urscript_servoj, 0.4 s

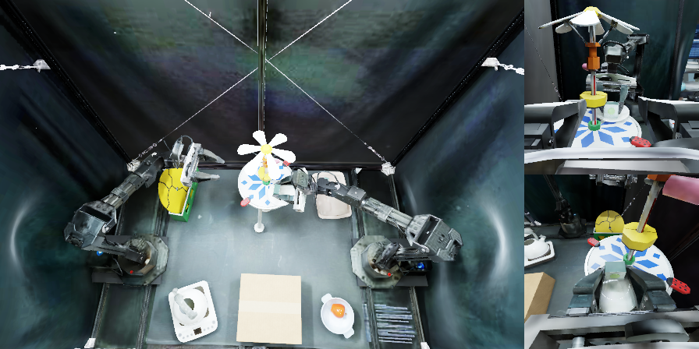R joints -40 -12 33 84 27 -99, 209 -59 257, 16 91 -39, 99 -15 6, 35. L joints 68 -7 28 -99 79 112, 244 139 353, -18 -98 8, -98 18 1, 54. Camera -204 -2 1250, 43 0 -90, 1 -100 1
servoj([-0.7014, -0.2019, 0.5817, 1.4660, 0.4741, -1.7248]) # right
rq_move(120) # right
servoj([1.1858, -0.1162, 0.4878, -1.7317, 1.3851, 1.9567]) # left
rq_move(49) # left

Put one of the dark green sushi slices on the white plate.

servoj([-0.7110, -0.2131, 0.5821, 1.3792, 0.4820, -1.6175]) # right
rq_move(255) # right
rq_move(45) # left
